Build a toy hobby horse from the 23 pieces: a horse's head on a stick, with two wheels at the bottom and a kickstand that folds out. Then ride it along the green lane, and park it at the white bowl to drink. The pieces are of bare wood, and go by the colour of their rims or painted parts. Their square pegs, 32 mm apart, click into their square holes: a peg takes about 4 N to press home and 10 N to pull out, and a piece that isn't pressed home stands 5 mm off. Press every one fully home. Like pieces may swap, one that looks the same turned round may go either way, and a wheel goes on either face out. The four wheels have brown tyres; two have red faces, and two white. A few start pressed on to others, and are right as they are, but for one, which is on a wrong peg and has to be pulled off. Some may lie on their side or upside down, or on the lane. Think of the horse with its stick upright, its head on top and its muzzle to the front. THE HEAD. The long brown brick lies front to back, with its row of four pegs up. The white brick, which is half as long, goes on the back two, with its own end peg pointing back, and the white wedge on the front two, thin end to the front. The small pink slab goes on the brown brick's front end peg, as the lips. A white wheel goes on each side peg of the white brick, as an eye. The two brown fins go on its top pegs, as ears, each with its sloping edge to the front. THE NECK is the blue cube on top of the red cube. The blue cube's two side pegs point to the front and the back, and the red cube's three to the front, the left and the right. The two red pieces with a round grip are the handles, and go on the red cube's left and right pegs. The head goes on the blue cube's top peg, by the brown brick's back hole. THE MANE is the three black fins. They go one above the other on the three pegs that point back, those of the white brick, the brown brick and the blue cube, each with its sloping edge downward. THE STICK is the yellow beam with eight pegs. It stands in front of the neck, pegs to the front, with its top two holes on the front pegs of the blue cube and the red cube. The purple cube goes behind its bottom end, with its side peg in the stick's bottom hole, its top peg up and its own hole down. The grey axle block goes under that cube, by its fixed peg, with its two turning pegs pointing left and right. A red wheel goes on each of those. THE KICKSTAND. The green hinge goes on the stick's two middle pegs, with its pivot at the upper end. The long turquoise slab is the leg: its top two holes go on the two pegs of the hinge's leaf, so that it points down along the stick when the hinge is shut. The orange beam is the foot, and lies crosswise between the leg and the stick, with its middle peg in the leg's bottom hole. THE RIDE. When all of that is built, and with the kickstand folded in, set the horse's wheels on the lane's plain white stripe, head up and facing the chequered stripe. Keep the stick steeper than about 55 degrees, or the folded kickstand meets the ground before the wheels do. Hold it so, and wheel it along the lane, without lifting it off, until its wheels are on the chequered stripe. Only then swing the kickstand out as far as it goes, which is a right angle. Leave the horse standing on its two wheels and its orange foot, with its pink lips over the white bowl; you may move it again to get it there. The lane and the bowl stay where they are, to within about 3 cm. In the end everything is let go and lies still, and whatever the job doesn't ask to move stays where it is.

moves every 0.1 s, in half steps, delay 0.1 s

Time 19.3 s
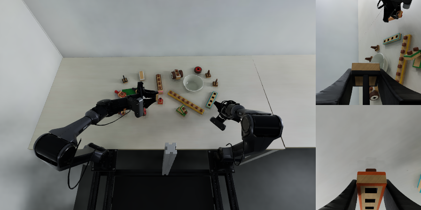C560 R601723361532588536429497571031 L499666357589525539496588453031

R505528479490500497490
R505526479492498499490
R503524480492500499490
R505524479492500499490
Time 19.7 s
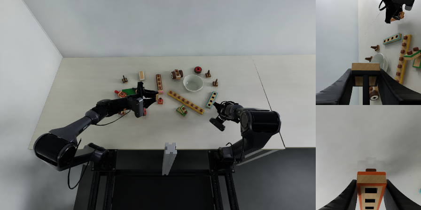C560 R600725361531588536429496570031 L499666357589525539496588453031

R507524478492500496490
R507522478492500496490
R507520478492500496490
R506516481492500496490
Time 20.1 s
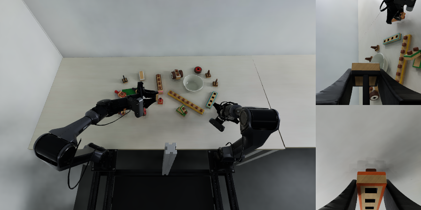C560 R600726361531588536429496571031 L499666357589525539496588453031

R505514479490500497490
R507514478490500497490
R508514480492500496490
R506512481493500497490
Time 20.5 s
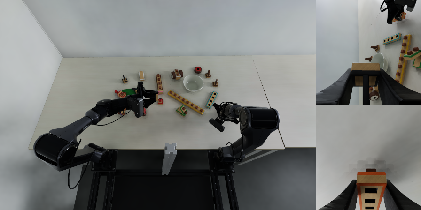C560 R600727360531589534429497570031 L499666357589525539496588453031

R506506488
R505502494
R503500498
hold
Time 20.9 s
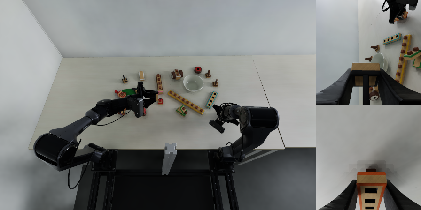C560 R600728359531589533429499570031 L499666357589525539496588453031

hold
hold
hold
hold
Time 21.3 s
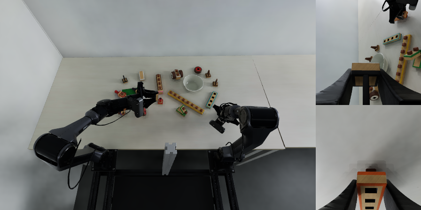C560 R601728358532589533429500570031 L499666357589525539496588453031

R500500500500500500521
R500500500500500500521
R500500500500500500517
hold
hold
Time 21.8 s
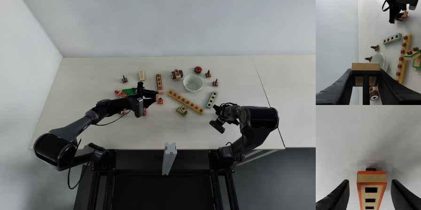C560 R601728358532589533429500570051 L499666357589525539496588453031

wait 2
R500494500
R497488500
R495482496
R494474499504500499500
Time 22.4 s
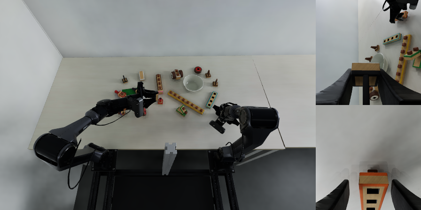C560 R601728357532589531429501570051 L499666357589525539496588453031

R490466500
R488460496
R483454490 L497502507501498502490
R481448487 L495506513502496503490
